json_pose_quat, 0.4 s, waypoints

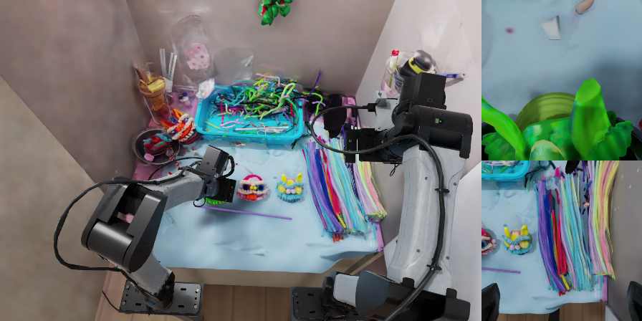R 276 -262 314, 46 2 -89, 1 -100 -1, 97. L 318 105 25, 41 -7 -91, -17 -99 0, 85. Camera -106 1 860, 54 3 -84, 4 -100 -1
{"right": {"position": [0.276, -0.262, 0.314], "rotation": [0.007, -0.971, -0.003, -0.239], "gripper": 0.097}, "left": {"position": [0.318, 0.105, 0.025], "rotation": [0.016, 0.974, -0.084, 0.211], "gripper": 0.085}}

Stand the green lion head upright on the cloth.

{"right": {"gripper": 0.098}, "left": {"position": [0.326, 0.103, 0.026], "rotation": [0.016, 0.971, -0.084, 0.224], "gripper": 0.081}}
